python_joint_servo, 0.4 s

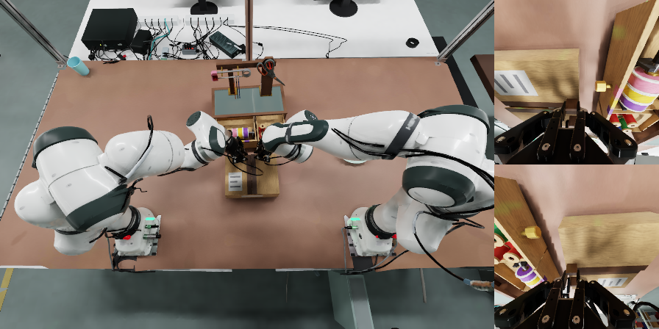R joints 68 14 -10 -134 75 161 81, 305 -26 99, -2 51 -86, -100 0 2, 24. L joints 80 -21 -138 -132 -83 150 -79, 302 29 84, -3 -49 -87, 100 -1 -3, 25. Camera -110 8 1027, 37 1 -93, 0 -100 -1
right.servo_j([1.186, 0.237, -0.168, -2.337, 1.304, 2.810, 1.407])
right.gripper.move(0.024)
left.servo_j([1.395, -0.371, -2.405, -2.312, -1.445, 2.626, -1.374])
left.gripper.move(0.025)

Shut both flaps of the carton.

right.servo_j([1.188, 0.253, -0.174, -2.327, 1.280, 2.826, 1.439])
right.gripper.move(0.000)
left.servo_j([1.406, -0.354, -2.377, -2.286, -1.406, 2.622, -1.363])
left.gripper.move(0.000)
